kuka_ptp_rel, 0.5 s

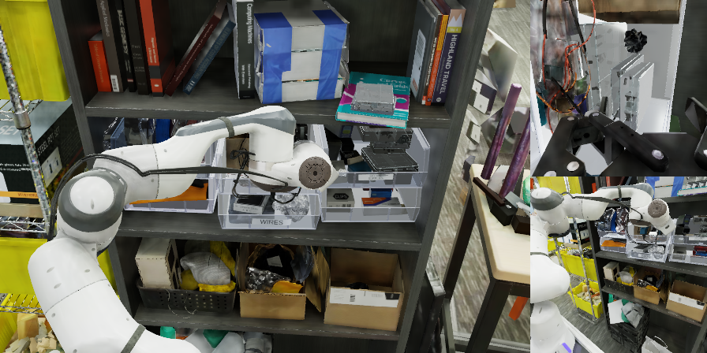R joints -129 -55 87 -112 128 112 -2, 745 -191 607, 92 16 -36, 36 6 93, 87. Camera -408 -273 1285, 82 12 -56, 15 -99 0

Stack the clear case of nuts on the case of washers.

PTP_REL {A1 0.00, A2 -0.13, A3 -0.08, A4 -0.06, A5 0.04, A6 -0.13, A7 0.01}
GRIP(87.8)
